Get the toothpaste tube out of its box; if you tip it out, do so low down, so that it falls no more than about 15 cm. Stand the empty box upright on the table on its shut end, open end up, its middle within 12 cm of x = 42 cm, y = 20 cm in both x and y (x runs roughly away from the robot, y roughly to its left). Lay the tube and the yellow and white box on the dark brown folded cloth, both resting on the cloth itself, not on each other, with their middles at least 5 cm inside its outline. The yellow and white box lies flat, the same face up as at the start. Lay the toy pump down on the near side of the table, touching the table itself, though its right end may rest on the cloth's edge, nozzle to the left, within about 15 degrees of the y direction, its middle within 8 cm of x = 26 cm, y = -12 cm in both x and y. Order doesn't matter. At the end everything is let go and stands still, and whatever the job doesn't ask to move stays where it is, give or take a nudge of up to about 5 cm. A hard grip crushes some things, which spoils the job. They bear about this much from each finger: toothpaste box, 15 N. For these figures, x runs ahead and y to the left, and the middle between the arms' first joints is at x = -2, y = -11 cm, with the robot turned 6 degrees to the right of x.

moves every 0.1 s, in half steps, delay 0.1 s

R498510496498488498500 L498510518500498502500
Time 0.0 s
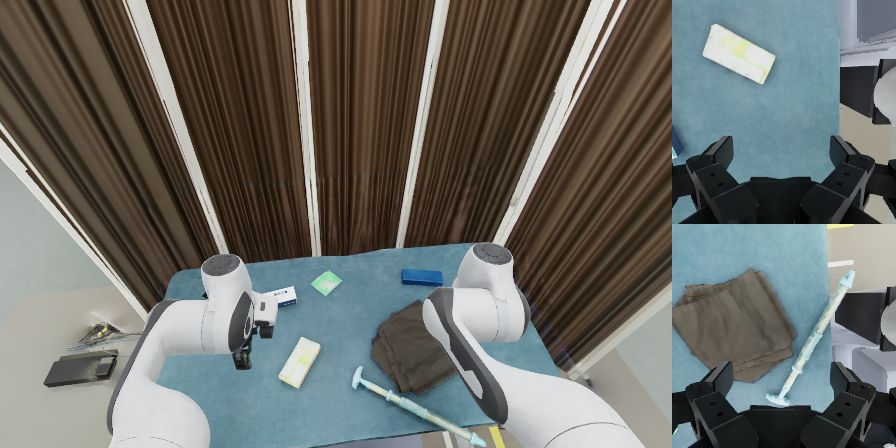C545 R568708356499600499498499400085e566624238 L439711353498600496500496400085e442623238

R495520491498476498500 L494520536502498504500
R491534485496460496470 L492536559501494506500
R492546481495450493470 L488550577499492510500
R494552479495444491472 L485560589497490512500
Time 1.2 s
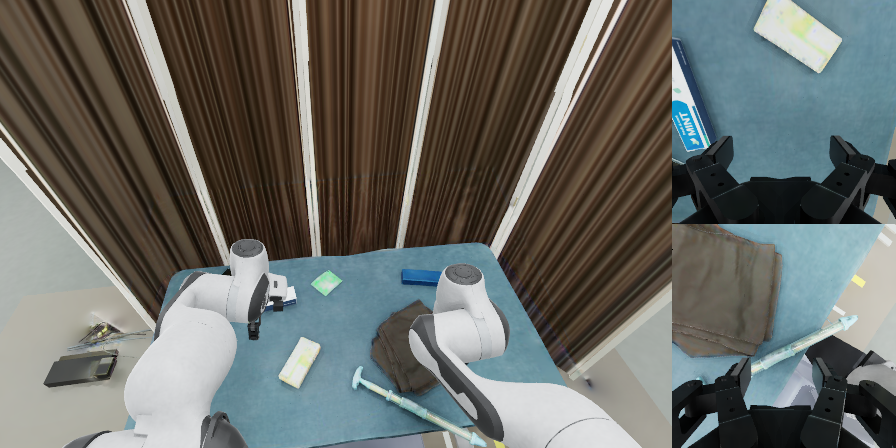C545 R564721350508599494561490421055e572623239 L435727381487599499510500400085e442616273

R497546488490440495500 L482562601500486516500
R497546490488442495500 L482562601502488516500
R497546490488442495500 L482564601503488514500
R497546490488440495500 L484564601503488514500
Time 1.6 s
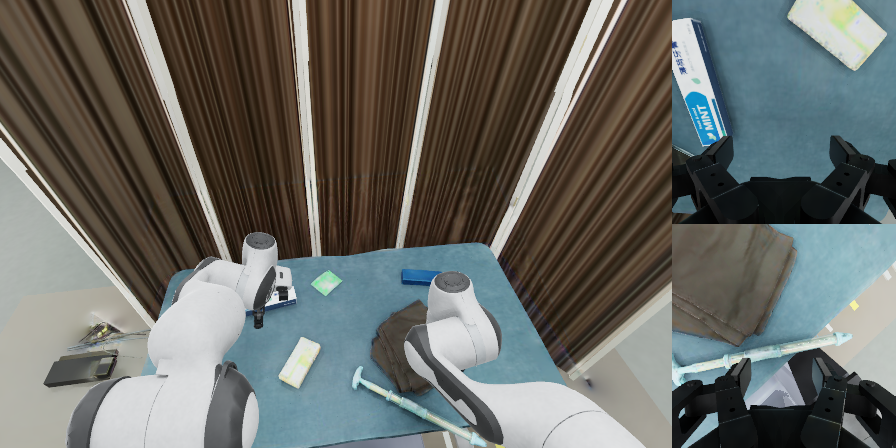C545 R563726347512599492581485443055e575623241 L433734394480598499515502401085e442617289

R497548490486440497500 L484564601503488514500
R497548488486440497500 L484562601503488514500
R497546488486442497500 L486562601503488514500
R497546490486442497500 L488564601505490513500
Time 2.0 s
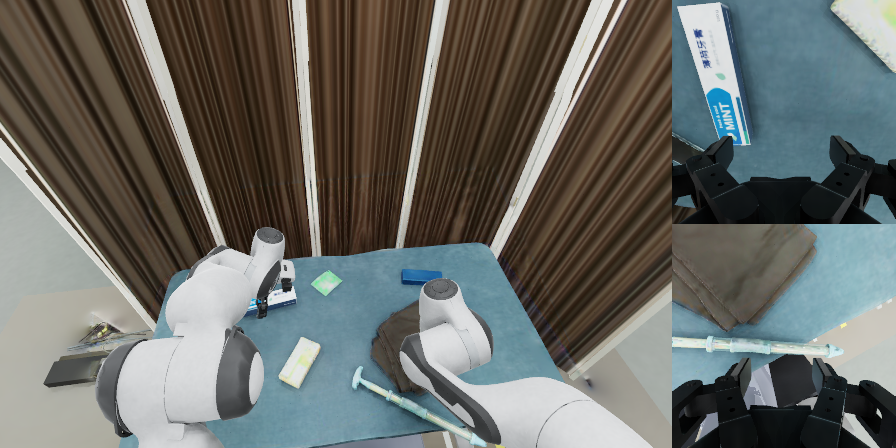C545 R562731345516598490593481469055e576622244 L431742406474597499520504402085e441622303

R495546489486442497500 L488566601505490513500
R495546489484440496500 L488568595505490513500
R495546487484440498500 L487568591505490513500
R497546488482442498500 L486572583503490512500
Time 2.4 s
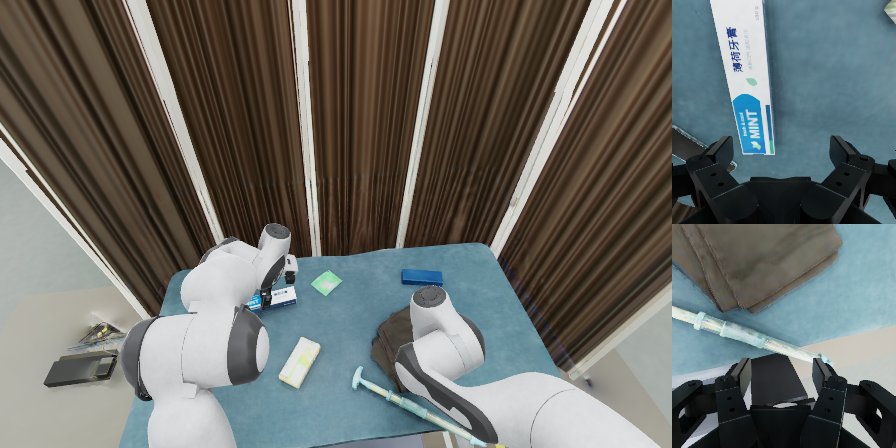C545 R560736343521597488598479498055e578621248 L430749418470595500524507403085e440629317

R497546488482442498500 L486574577503492512500
R497548488482442498500 L488568563503494510500
R497548488480442500500 L489562551501496508500
R495550487480442500500 L490542535501496506500
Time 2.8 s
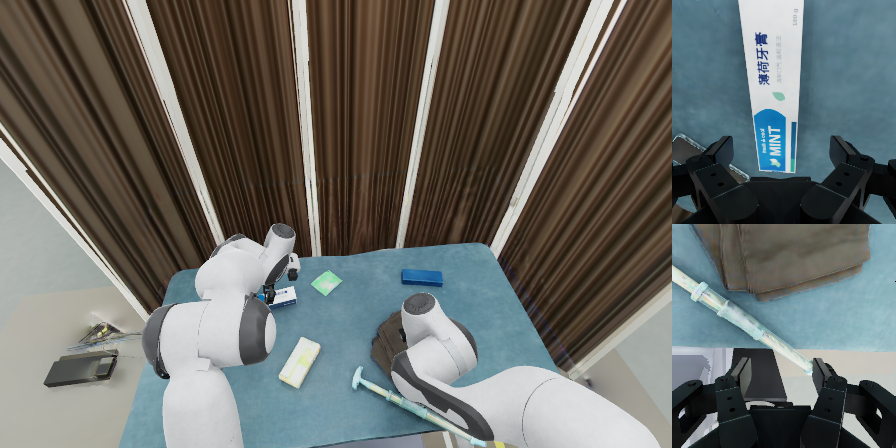C545 R559741341524596486594480527055e578619253 L429759427467594499527509404085e440636327

R497550488480442500500 L491526525503498506500
R497550488480442500500 L492512517503498506500
R497550488478442500500 L493506513503498506500
R497552488478444500500 L495504512503498506500
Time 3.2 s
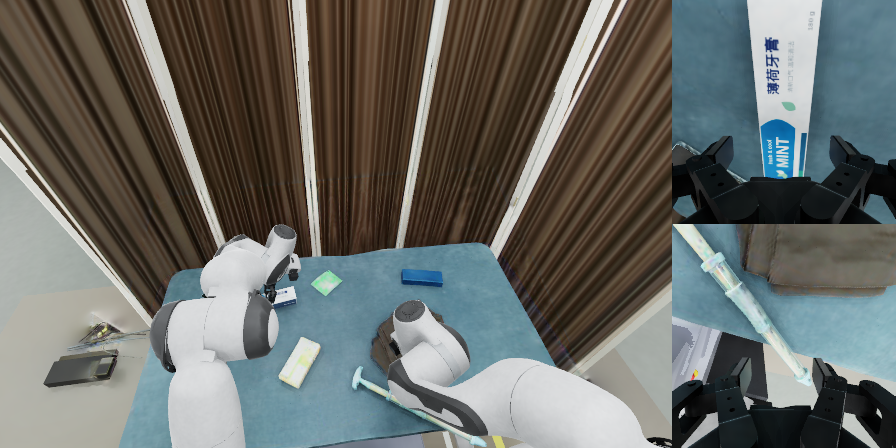C545 R558747339528595484583485553055e577618259 L428762430466594499527508404085e441640330

R497554488478444500500 L493506509503498506500
R497554488478446500500 L495508508
R497554488478448500500 L497508506
R499552490482454500500 L500508504
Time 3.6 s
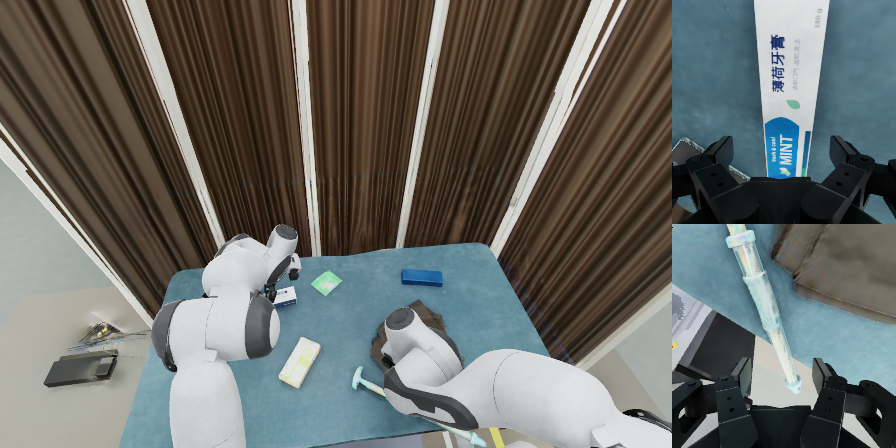C545 R557753337532593482566492575055e575616266 L428762431464593500528510404085e441640331

R501548494484462500500 L500504504
R503542494486468501500
R504532496490478499500
R504528498494484499500
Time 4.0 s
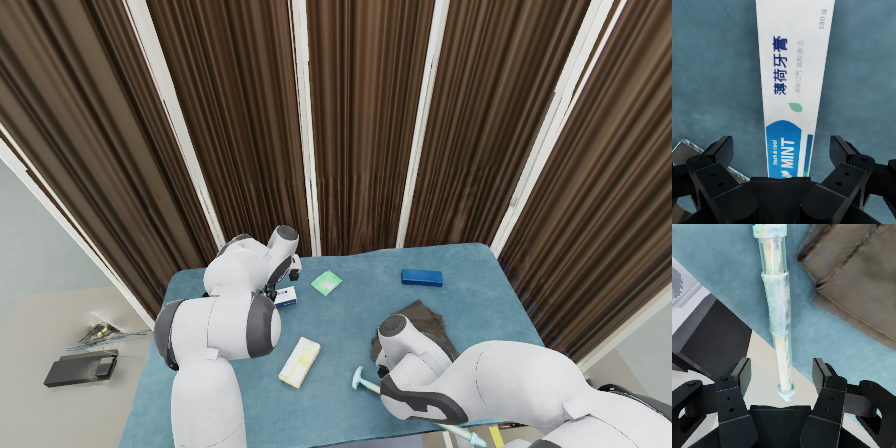C545 R556758335535592480552498585055e572616272 L428763431464593500528511405085e441641331

R504526500498490500500
R504526500498492500500
R504528498498494500500
R504526498498494500500
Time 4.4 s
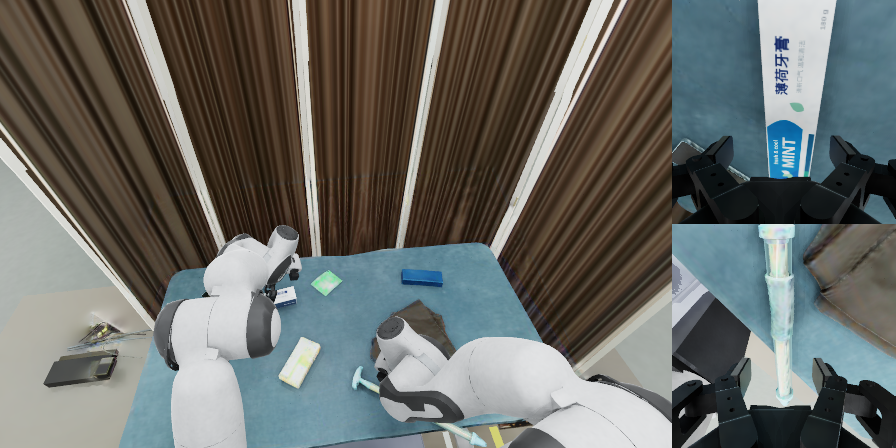C545 R556761335535592480550499587055e570616275 L428763431464593500528511405085e441641331

R504522498498494500500
R506518499
R506514499
R506512501
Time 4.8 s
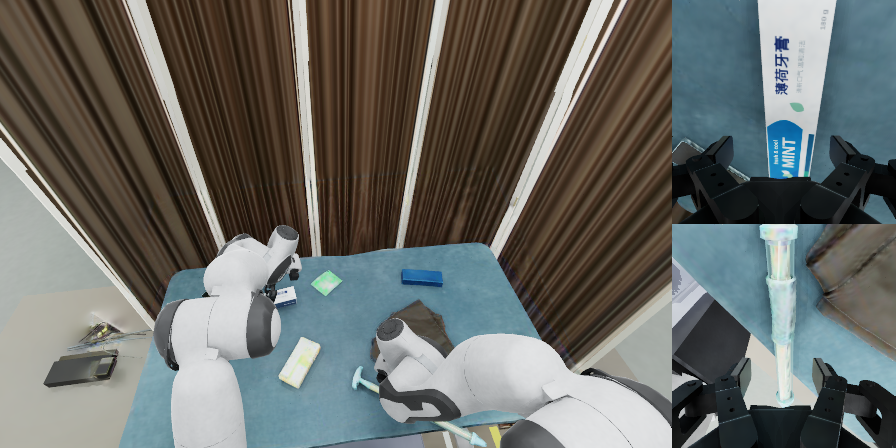C545 R556762335535592480549500587055e569616277 L428763431464593500528511405085e441641331

R504510500
R504510498
R502508498
R500504498
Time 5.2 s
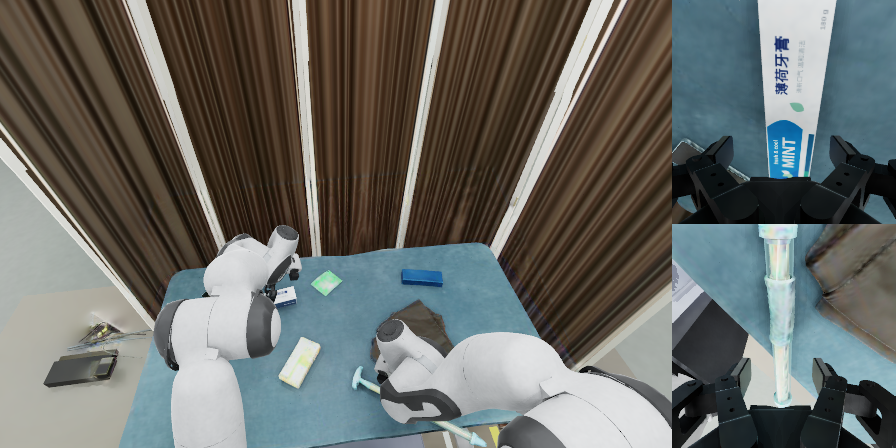C545 R556763335535591481548500588055e569616278 L428763431464593500528511405085e441641331

hold
hold
hold
hold
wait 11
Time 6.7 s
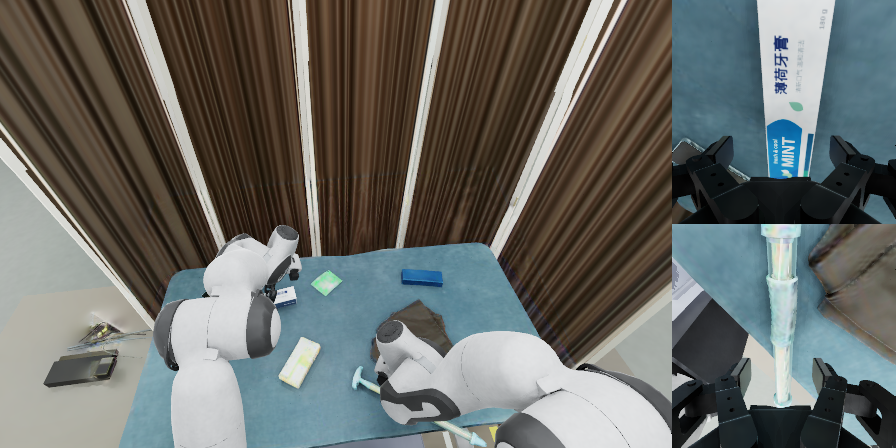C545 R556764335536591480547500588055e568616279 L428763431464593500528511405085e441641331

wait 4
R504518496
R507538495
R509538495
R511552493
R511556493
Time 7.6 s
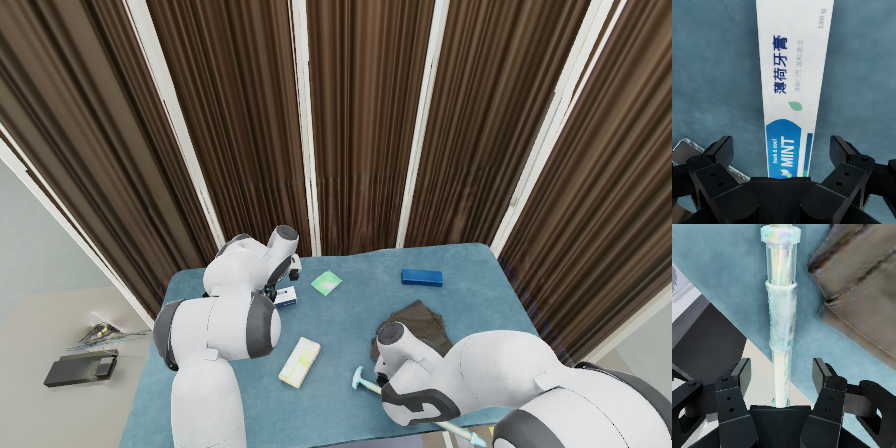C545 R556766335535592482546500589055e568616280 L428763431464593500528511405085e441640331

R511558495
R511550495498504496500
R511546495498504496500
R508540497498504496500
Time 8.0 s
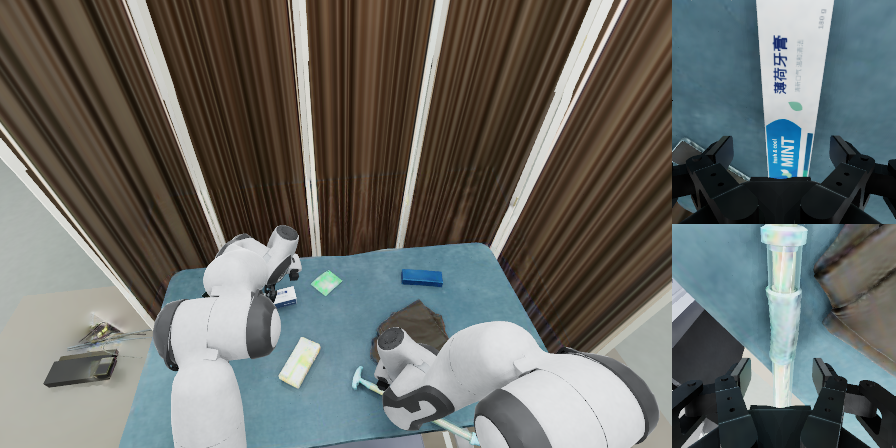C545 R556771334534592482546501589055e564616286 L428763431464593500528511405085e441640331

R508536501498504496500
R508532501500504496500
R508532503500504496500
R508534503500504496500
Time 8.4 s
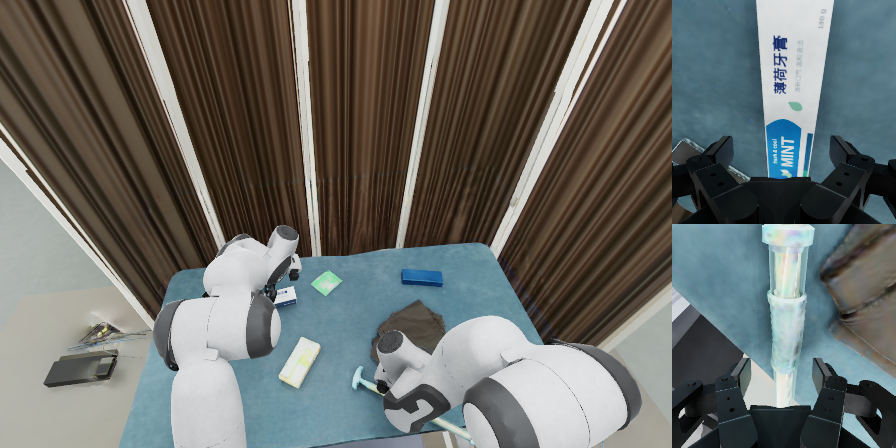C545 R556774334535592482546501589055e562617290 L428763431464593500528511405085e441640331

R508534503498504496500
R510528503498504496500
R510524505498504496500
R508520505
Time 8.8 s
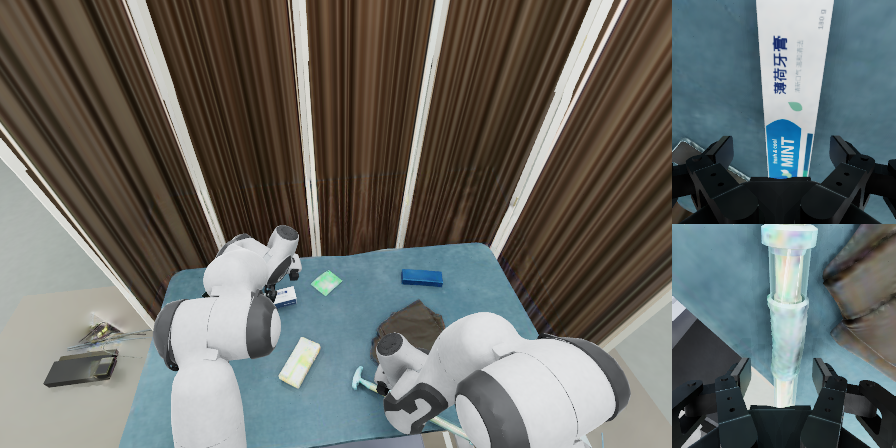C545 R556776334535592481546501589055e561618292 L428763431464593500528511405085e441640331

R508518505
R508516503
R508516503
R506516503500504498460
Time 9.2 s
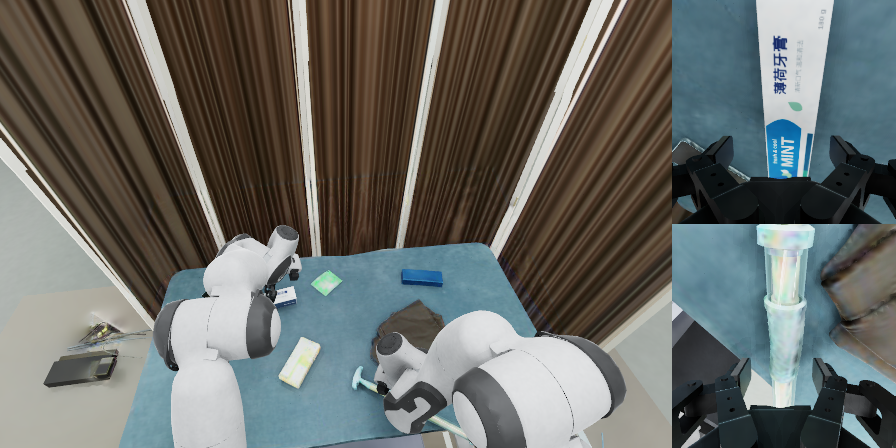C545 R557777334535592481546500589055e560618293 L428763431464593500528511405085e441640331

R504512502500502498460
R502508502500502498460
R500502500500500498472
R498496500500500500484
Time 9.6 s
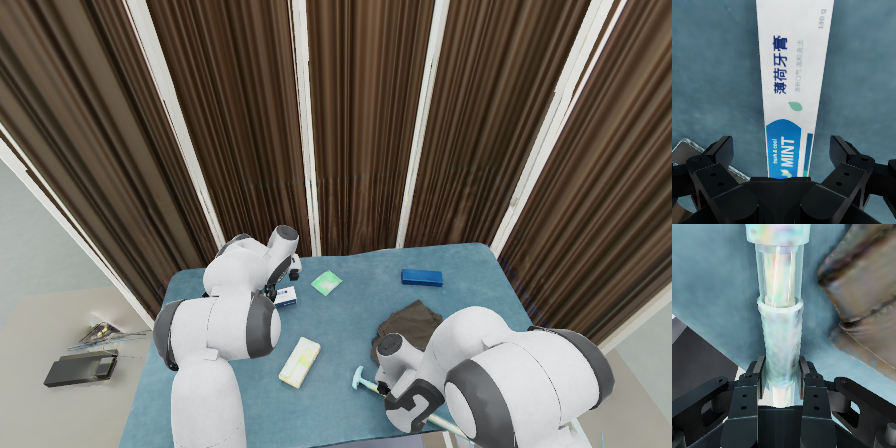C545 R557779334536591481548500588027e559619296 L428763431464593500528511405085e441640331

R496494498500500500484
R496494498500500500484
R496494498
R496494498
R496494498
R496494498
R496494498
R498494498
R498494498
R498494498
R498494498
R500494498
R500494498
R500496498
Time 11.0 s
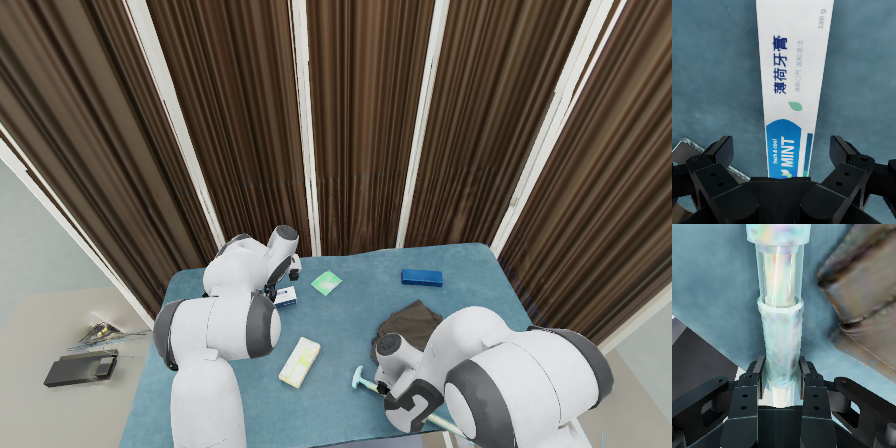C545 R557779334536591481548500588027e558619296 L428763431464593500528511405085e441640331

R498496498
hold
hold
R498500496
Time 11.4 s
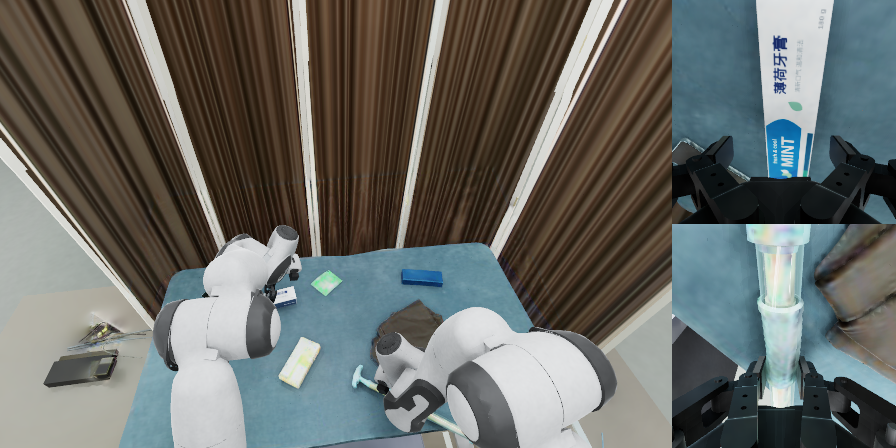C545 R557778335536591481548499588027e559619295 L428763431464593500528511405085e441640331

R498502496
R498502496
R498502496
R500502496
hold
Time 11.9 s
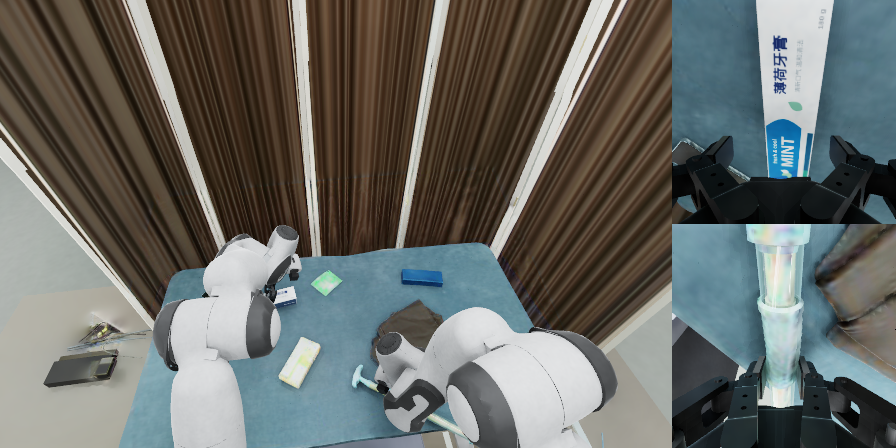C545 R557778334536591481548499588027e559619295 L428763431464593500528511405085e441640331

hold
hold
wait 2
R498480504
R495460506
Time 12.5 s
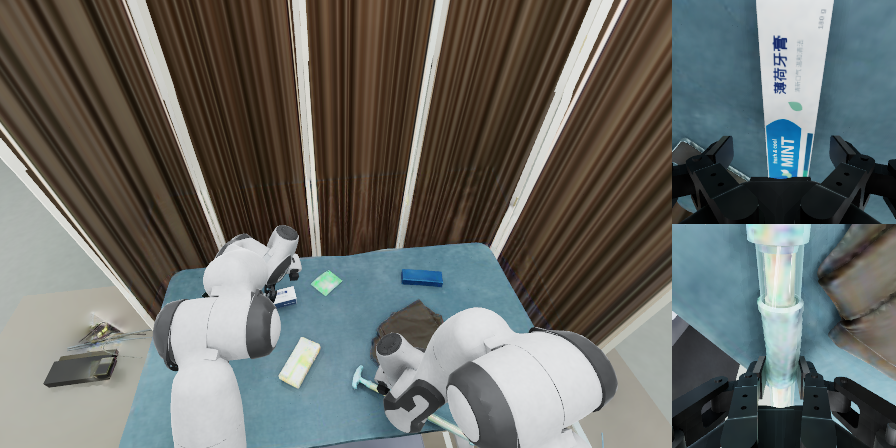C545 R557778334536591481548500588027e559618295 L428763431464593500528511405085e441640331

R485442525
R475430544
R463436567500502500490
R456448580500508500490
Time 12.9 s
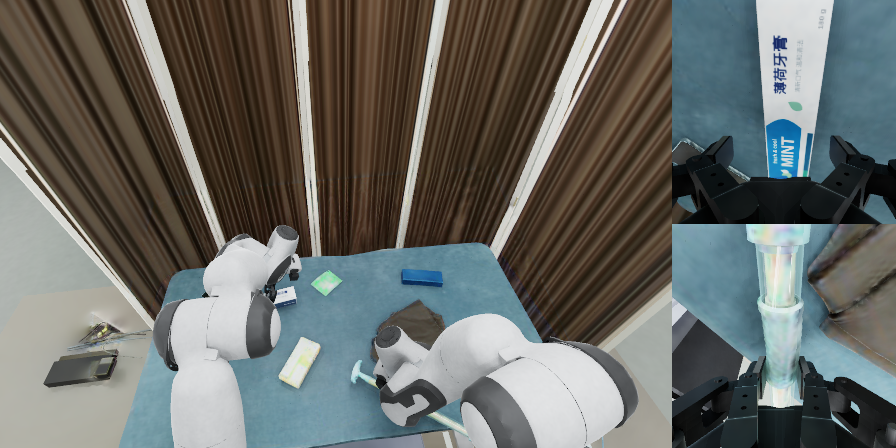C545 R555771337535591480550500587027e562617289 L428763431464593500528511405085e441640331

R458464580500512500490
R459480572498524498490
R462492562496536496490
R461502552494546495490
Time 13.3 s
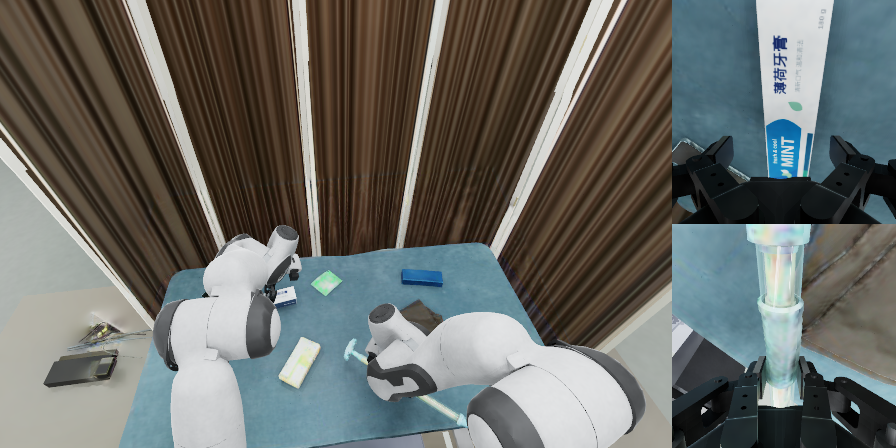C545 R548763346531593479558500582027e562617288 L428763431464593500528511405085e441640331

R457510548495552493490
R455514544495556493490
R454516540495556491490
R454516536495556491490
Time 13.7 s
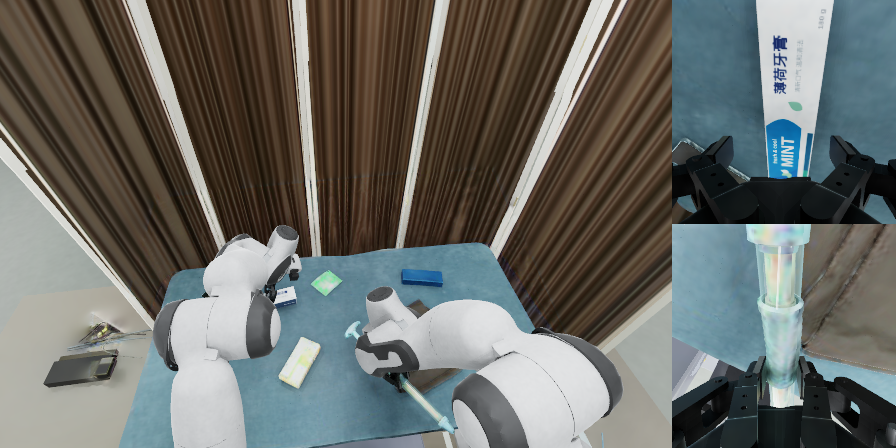C545 R541762351523593470577502564027e559618293 L428763431464593500528511405085e441640331

R454514534497556492490
R455514532497556494490
R455514528497556494490
R455514526497556494490
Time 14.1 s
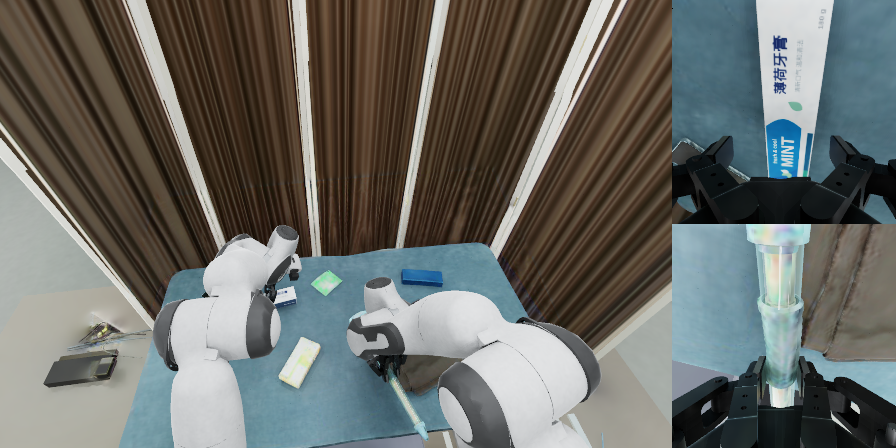C545 R534762354513592464592502539027e556620297 L428763431464593500528511405085e441640331

R457516524497556494490
R457516524495558493490
R458516522495558493490
R459516524495558493490
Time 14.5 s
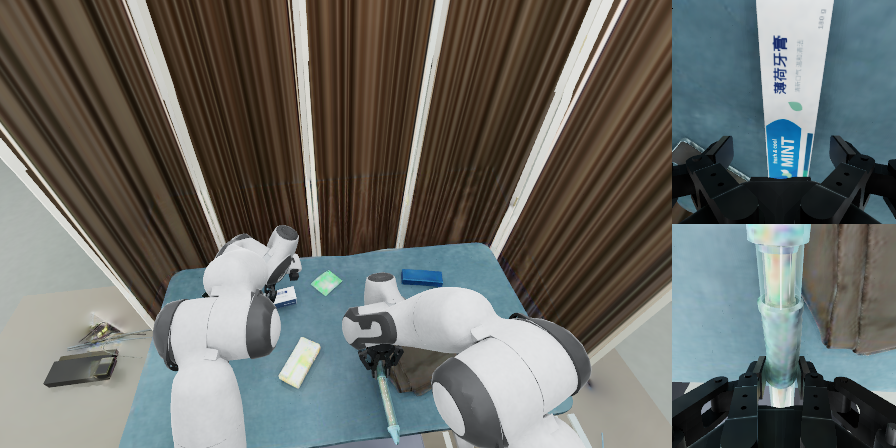C545 R526762356502592461599502510027e554620299 L428763431464593500528511405085e441640331

R459518524496556496490
R458518522496556496490
R458520520498556496490
R460522516499558494490
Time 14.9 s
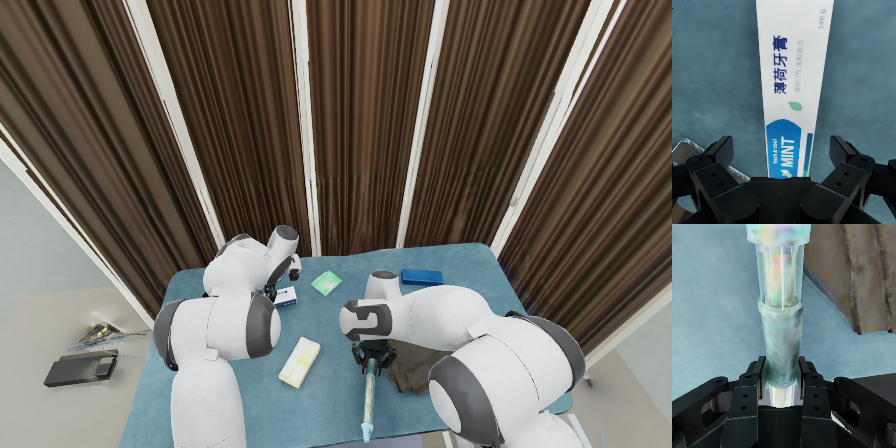C545 R519761357490591460598502481027e554621300 L428763431464593500528511405085e441640331

R461524510501558494490
R464528500501558494490
R467528491501558494490
R470526483501558494490
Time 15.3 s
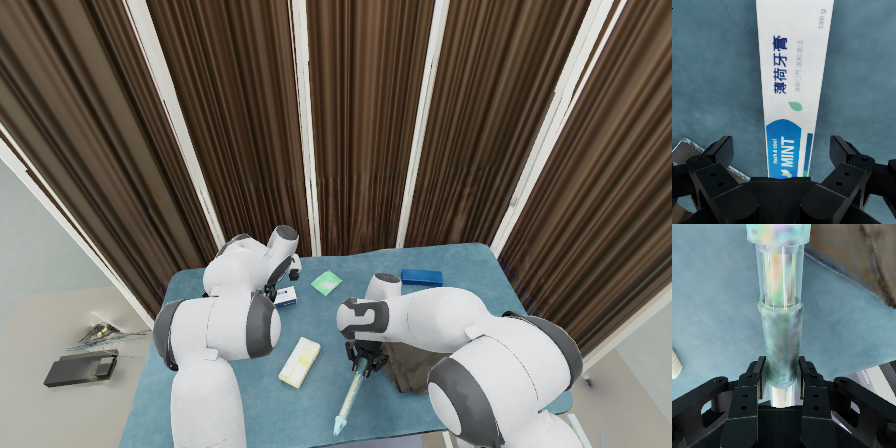C545 R511762357479591464588502453027e553621300 L428763431464593500528511405085e441640331

R470522477501558494490
R473516471501556494490
R475512465500556496490
R478510464502558496490
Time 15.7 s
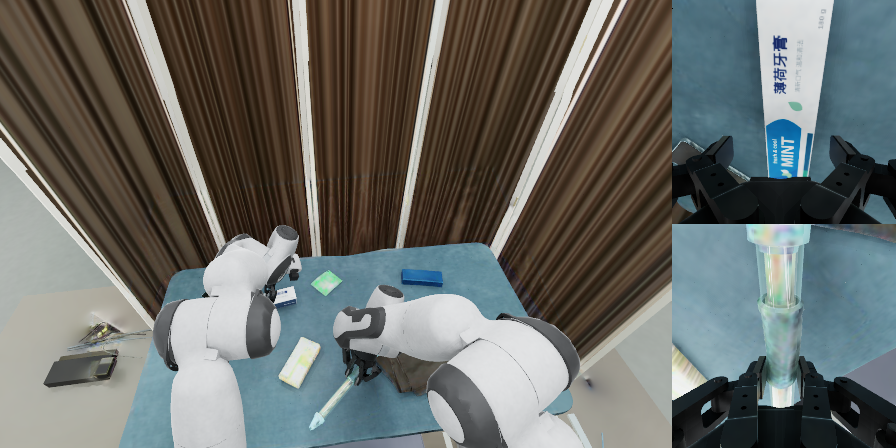C545 R505765354470591470571500430027e552621298 L428763431464593500528511405085e441640331

R480508460502558496490
R482510458503558494490
R482510456503556494490
R482516456503556494490
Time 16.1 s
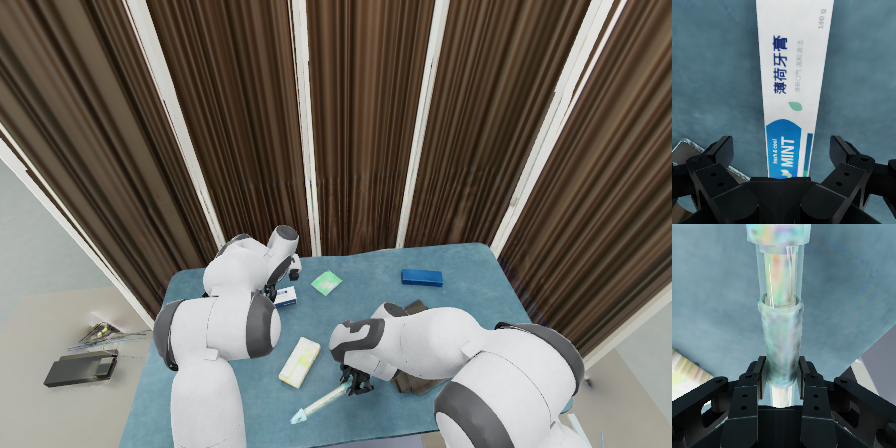C545 R500766348462590480547500412027e552619294 L428763431464593500528511405085e441640331

R482520456501556494490
R484528460501550494490
R487532467501540494490
R490534477501530494490
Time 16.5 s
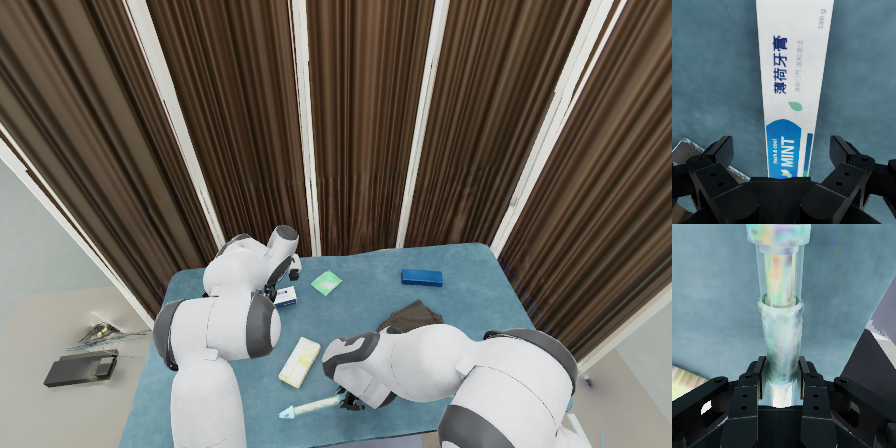C545 R496769340458590491521500402027e551619290 L428763431464593500528511405085e441640331

R495538489501516494490
R500542498501506494490
R504542504501502494490
R503542510503500494490
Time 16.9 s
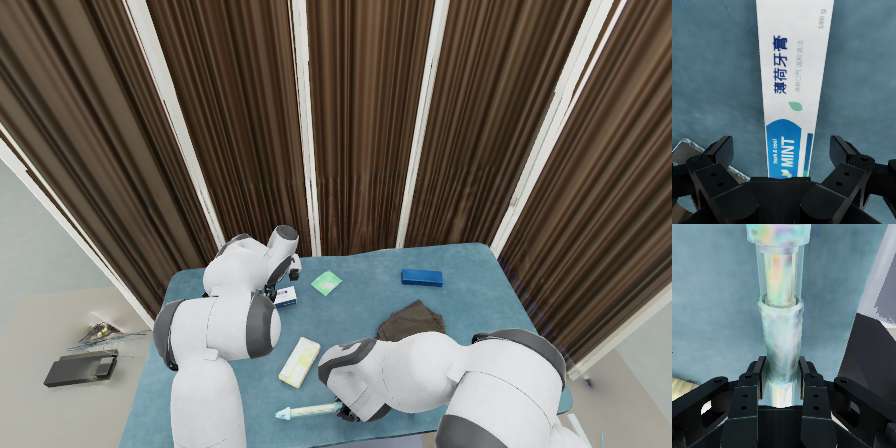C545 R495771336457590495511499401027e548619290 L428763431464593500528511405085e441640331

R499540514503498494490
R497536514503498494490
R497536514501498494490
R497536514501498494490
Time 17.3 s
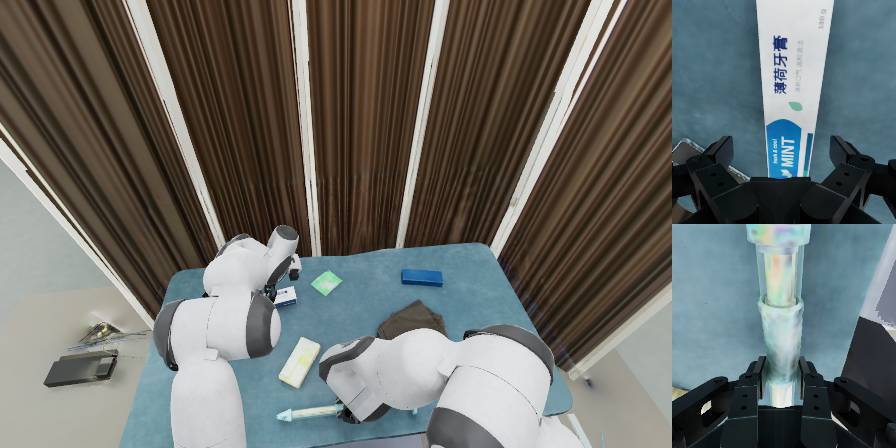C545 R495774336457590495511499401027e546620292 L428763431464593500528511405085e441640331

R497532514503498494490
R499528514
R499526514
R499522512
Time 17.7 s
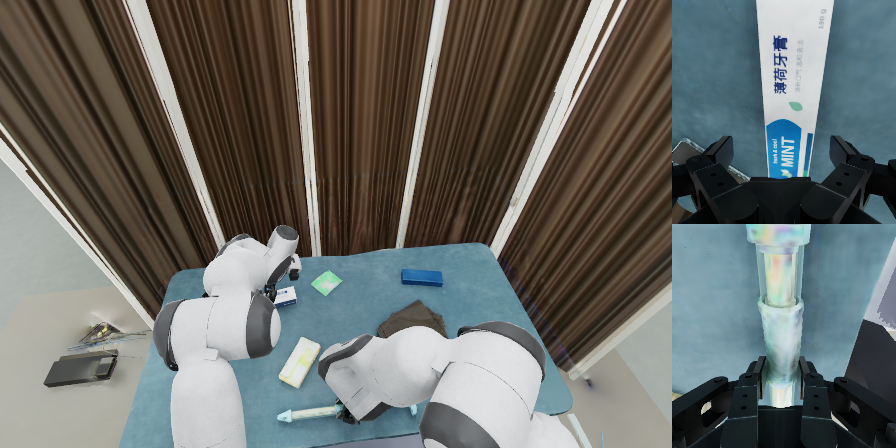C545 R495775336458590495511499401027e545621294 L428763431464593500528511405085e441640331

R499520512
R499520512
R497520510500498496529
R497516508500500496529
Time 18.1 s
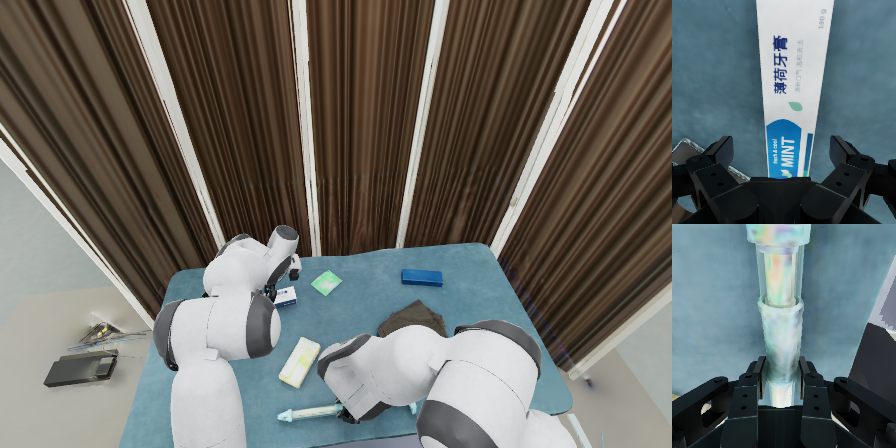C545 R495776337459591496511500401027e544622295 L428763431464593500528511405085e441641331

R500510504500500498529
R500504502500500500519
R500498498500500500507
R502494498
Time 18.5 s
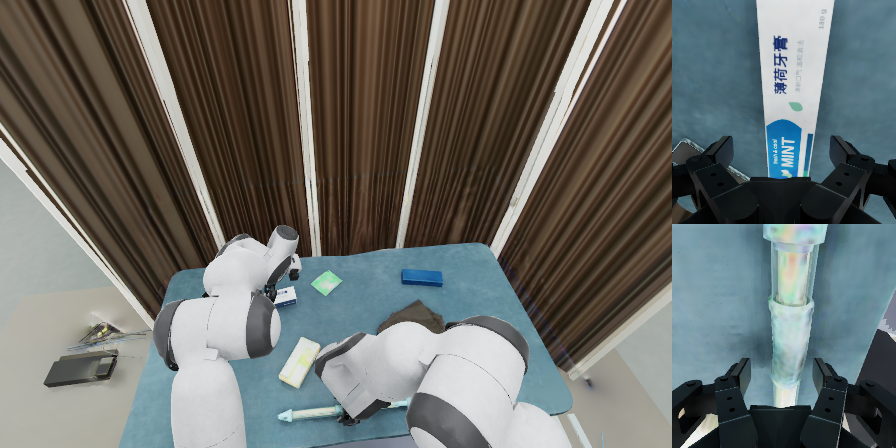C545 R495779338460592495511500401055e541623298 L428763431464593500528511405085e441641331

R502494498
R500494498
R500494498
R500494498
R500494498
R500494498
R500494498
R502494498
R502494498
R502496496
R504498496
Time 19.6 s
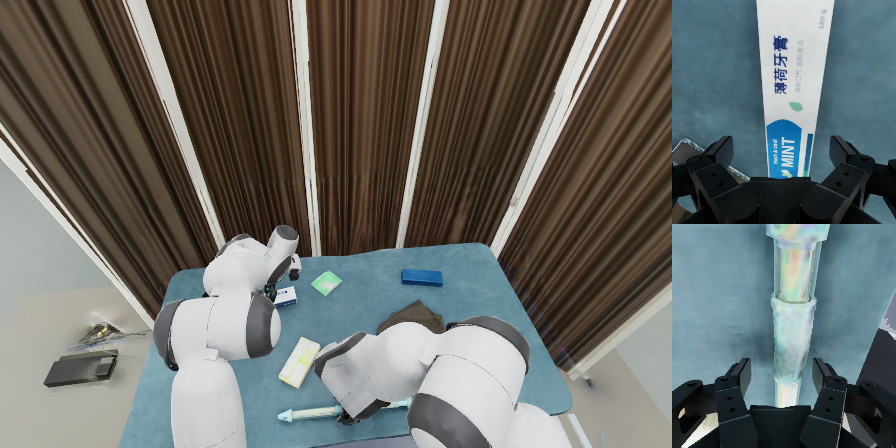C545 R495778338460591496511500401055e542623297 L428763431464593500528511405085e441641331

R504500496
R502500496
hold
hold
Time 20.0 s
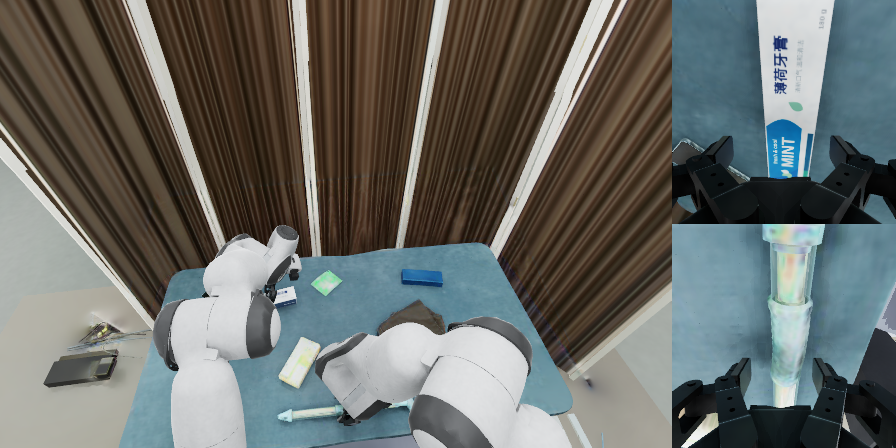C545 R495778338460591496511500401055e542623297 L428763431464593500528511405085e441641331

hold
hold
R500480500
R500460502
R496432504502496498500
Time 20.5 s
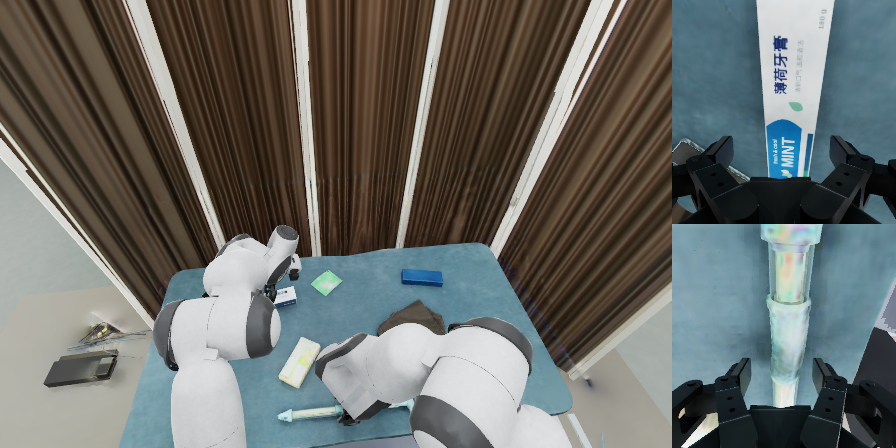C545 R495777338460592495511500401055e543622296 L428763431464593500528511405085e441641331

R493410507504492498500
R484402515509480495530
R478404520513468491530
R467426533515460487528
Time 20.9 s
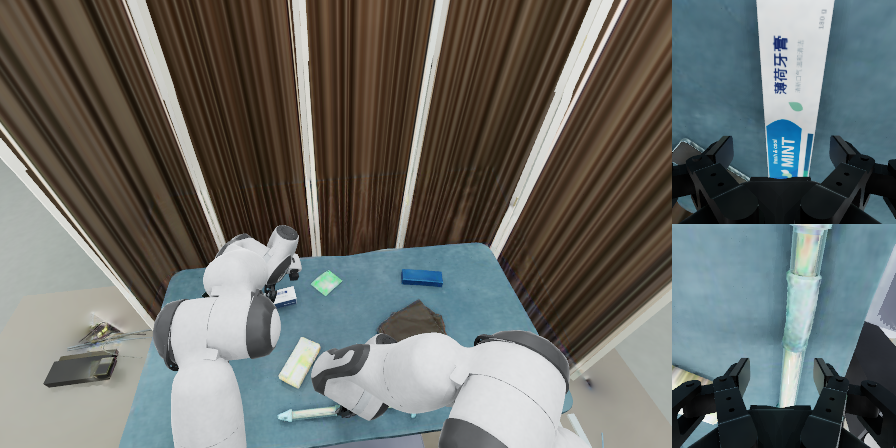C545 R493766341464593496517502401063e550618288 L428763431464593500528511405085e441641331

R461450546516456485516
R458476558514452483505
R453494570512452481500
R448506577510452479500
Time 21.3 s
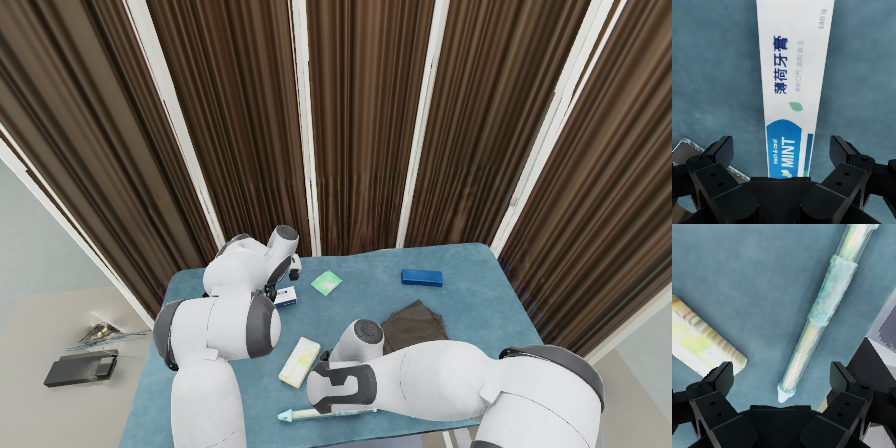C545 R487755346472596499540510409085e555617283 L428763431464593500528511405085e441641331

R444518581508452477500
R439528582506450477500
R439534584504450476500
R439538588502450476500
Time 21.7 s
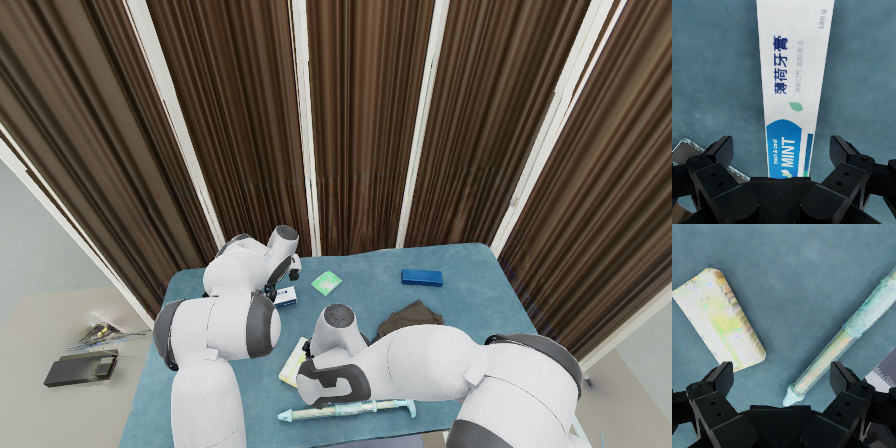C545 R479753354482598500563512423085e551618289 L428763431464593500528511405085e441641331

R441540590502450476500
R458538576500464482500
R465540571500466484500
R471542563498468484500
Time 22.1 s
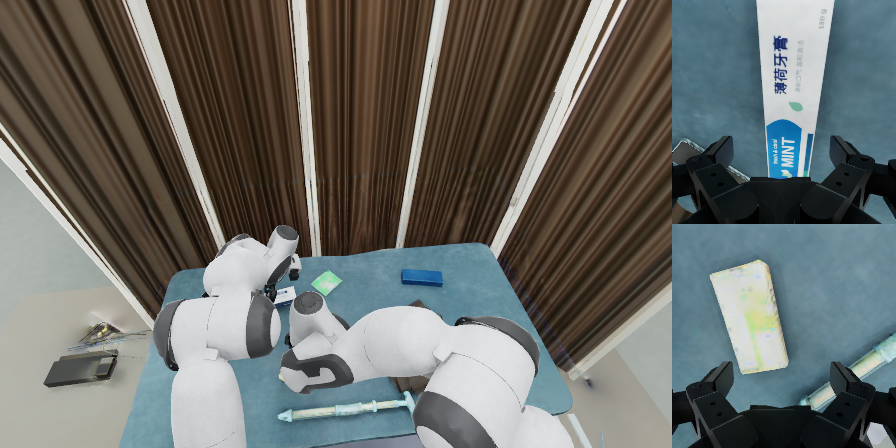C545 R470755363491600501579508439085e543623298 L428763431464593500528511405085e441641331

R480538556497472486500
R483542553499478488500
R485544547499480488500
R490544541499482488500
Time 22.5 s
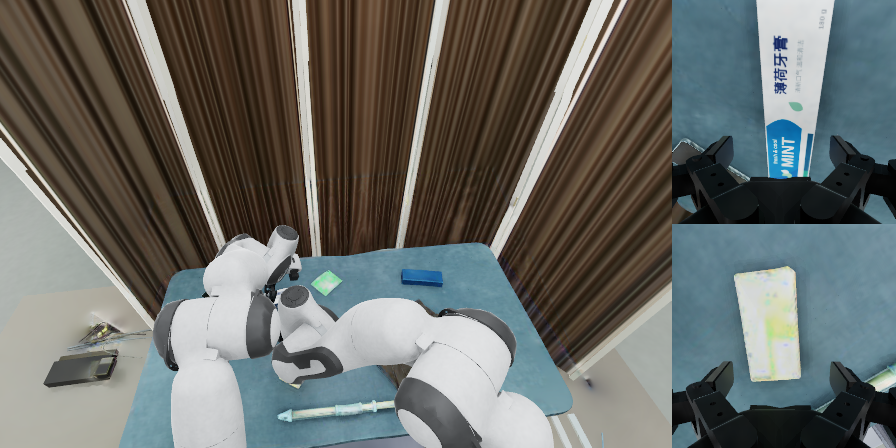C545 R465757368495600501585504448085e539626303 L428763431464593500528511405085e441641331

R492542537497484490500
R497536534499488492500
R501536532499490492500
R503536530499492494500
